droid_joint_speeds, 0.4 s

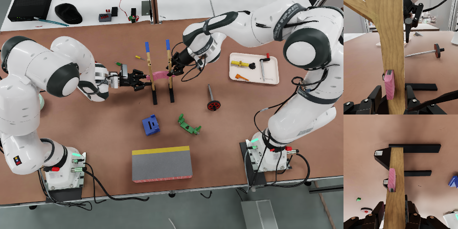R joints 15 15 28 -127 71 154 67, 411 -47 161, -4 68 -73, -100 -5 0, 42. L joints -64 33 31 -134 -127 103 157, 407 68 95, 7 -96 -26, -100 -6 -2, 43. Camera -264 -18 1050, 42 -2 -91, -8 -100 -1

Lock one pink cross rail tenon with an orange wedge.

[-0.03, -0.17, -0.05, -0.09, -0.04, -0.12, 0.05, 0.52, 0.06, -0.10, 0.06, -0.12, 0.13, -0.05, 0.03, 0.51]
